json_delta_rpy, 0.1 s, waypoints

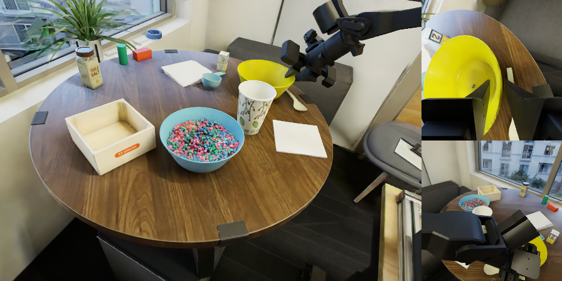R 537 -226 59, 56 -21 -81, -77 -49 -40, 21. Camera 425 509 397, 32 -67 -67, -86 -51 10

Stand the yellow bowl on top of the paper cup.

{"arm": {"position": {"x": 1.1, "y": -0.4, "z": -2.4}, "rotation": {"roll": 0.2, "pitch": -0.4, "yaw": -0.9}, "grip": 0.00}}
